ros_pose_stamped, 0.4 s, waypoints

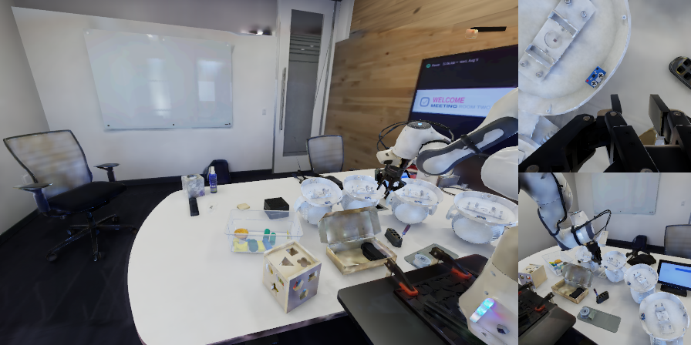R 540 -210 250, 35 -13 -93, -89 -35 -28, 32. Camera -150 634 655, 89 -29 -35, -29 -96 3
pose: {position: {x: 0.5404, y: -0.2095, z: 0.2505}, orientation: {x: -0.802, y: 0.567, z: -0.182, w: 0.048}}
gripper: {position: 0.0323}

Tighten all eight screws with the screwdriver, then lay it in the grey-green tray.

pose: {position: {x: 0.4728, y: -0.2165, z: 0.2542}, orientation: {x: -0.629, y: 0.758, z: -0.150, w: 0.086}}
gripper: {position: 0.0316}
